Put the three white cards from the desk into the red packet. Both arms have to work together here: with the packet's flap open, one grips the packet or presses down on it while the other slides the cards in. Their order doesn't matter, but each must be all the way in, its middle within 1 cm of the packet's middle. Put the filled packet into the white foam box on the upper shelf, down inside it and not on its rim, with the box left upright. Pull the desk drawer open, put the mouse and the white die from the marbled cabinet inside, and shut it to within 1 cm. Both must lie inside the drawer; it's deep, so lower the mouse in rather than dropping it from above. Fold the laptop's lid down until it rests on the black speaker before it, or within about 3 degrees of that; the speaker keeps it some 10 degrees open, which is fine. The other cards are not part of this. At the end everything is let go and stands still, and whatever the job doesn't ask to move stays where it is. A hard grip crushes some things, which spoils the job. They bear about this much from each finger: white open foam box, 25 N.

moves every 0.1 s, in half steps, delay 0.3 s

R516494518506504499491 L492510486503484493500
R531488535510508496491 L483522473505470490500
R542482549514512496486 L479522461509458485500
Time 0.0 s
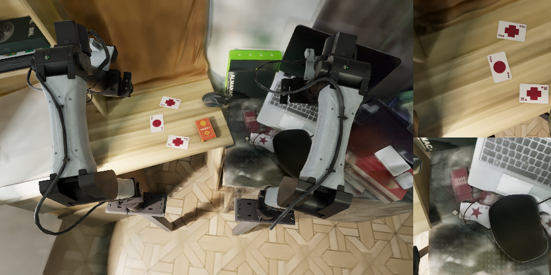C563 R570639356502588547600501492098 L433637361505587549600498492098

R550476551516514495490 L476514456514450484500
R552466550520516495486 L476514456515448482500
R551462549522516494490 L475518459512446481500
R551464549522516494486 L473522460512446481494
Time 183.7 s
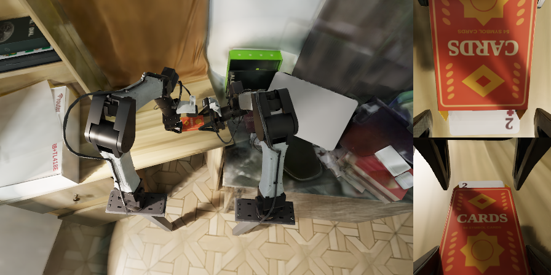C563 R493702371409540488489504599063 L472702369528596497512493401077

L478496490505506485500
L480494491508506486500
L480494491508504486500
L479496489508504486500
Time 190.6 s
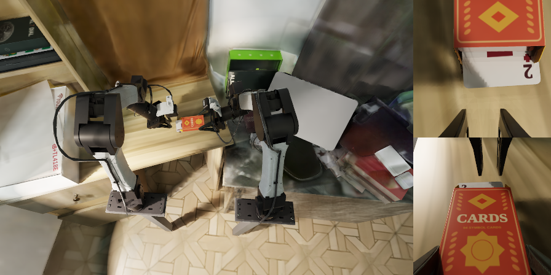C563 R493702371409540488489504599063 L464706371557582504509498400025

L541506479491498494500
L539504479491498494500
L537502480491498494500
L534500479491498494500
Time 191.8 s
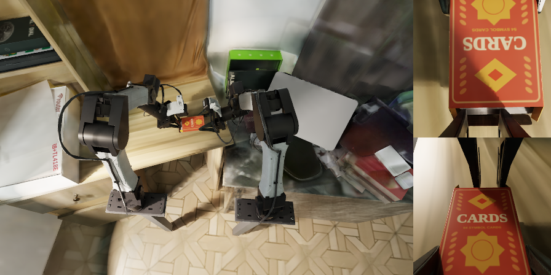C563 R493702371409540488489505599063 L474705370558582502509496401025

L450416498502502529513
L440380513512504535521
L433366520517504536515
L449410517517504527507
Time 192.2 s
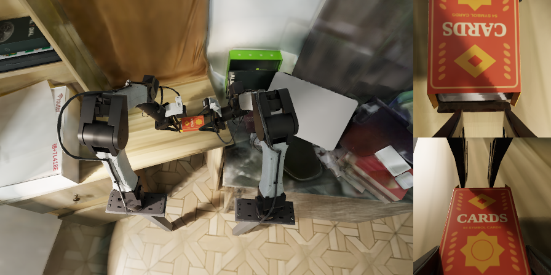C563 R493702371409540488489505599063 L469702366551585493510486402037

L471456513515502517500
L487488501508502509500
L492492495505502504500
L495490496
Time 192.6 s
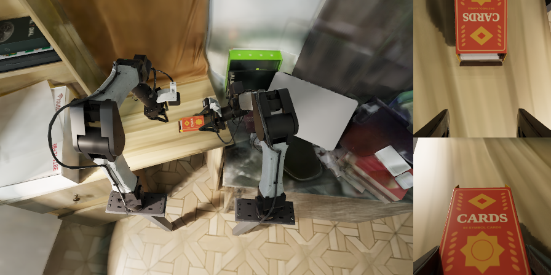C563 R493702371409540488489505599063 L462686369539592497509493401051

L498490497
L498490497
L498490497
L500496496
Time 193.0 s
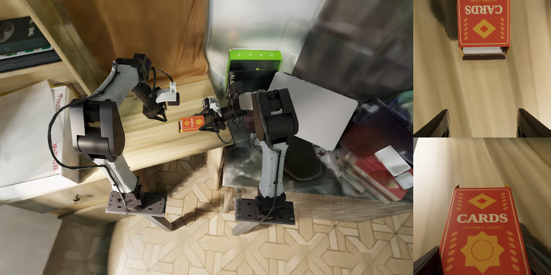C563 R493702371409540488489505599063 L461686369537593497509493401051

hold
L501504497
L501504497
L501504497
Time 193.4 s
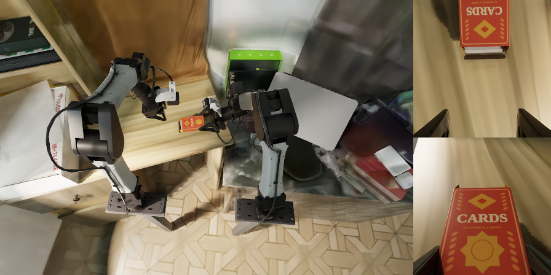C563 R493702371409540488489505599063 L461684369537593499509496400051

L501504497
L501504497
L501504497
L500504496
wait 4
L508518502501498495493
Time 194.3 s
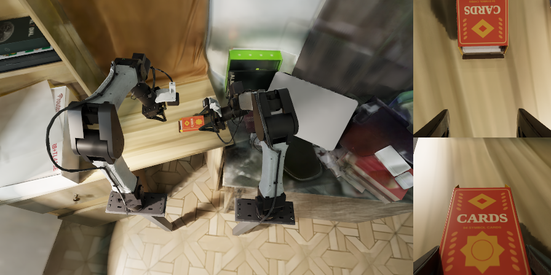C563 R493702371409540488489505599063 L461685369537593498509495401051

L517538501502498487493
L526552500500498481489
L531552497499498475492
L534552498498498473489
L536556497497498472492
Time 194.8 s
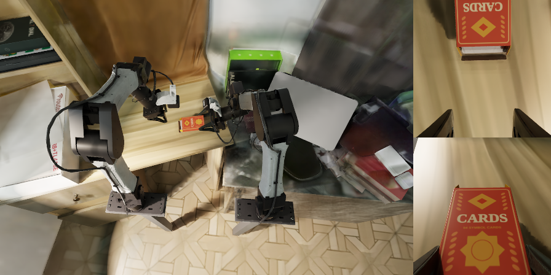C563 R493702371409540488489504599063 L462691368540592500508496400041

L536556497495498473490
L536560494492498475493
L535552495490498480500
L532544495490498487500
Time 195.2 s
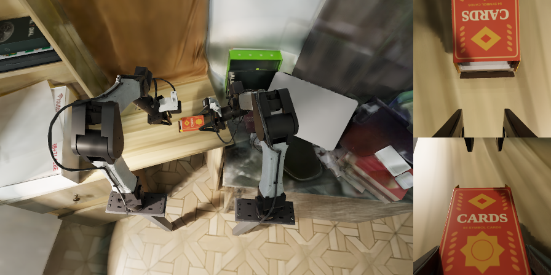C563 R493702371409540488489504599063 L466699369550587503508499400028

L533528496492500491500
L535518495491500494500
L537512496491500494500
L536512497491500494500
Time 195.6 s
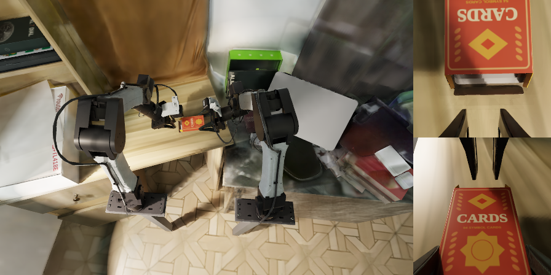C563 R493702371409540488489504599063 L469705369554584504509498400025

L534512498494500494500
L533512501494500494500
L527512498492500495500
L520512497492500495500
